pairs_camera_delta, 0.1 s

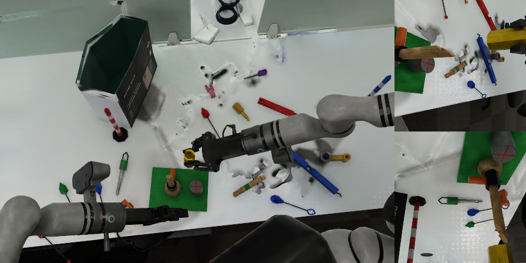R -15 58 819, -86 26 43, 9 93 -37, 25. L -44 180 782, 78 11 62, 61 -37 -70, 30. Camera 1017, 0 -36 -93

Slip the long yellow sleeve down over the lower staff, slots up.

R: position x=-22 y=+6 z=-9 rotation rx=+0.7 ry=-3.3 rz=-8.2 grip=-25 | L: position x=+2 y=+1 z=+0 rotation rx=-0.1 ry=+0.2 rz=+0.2 grip=+1
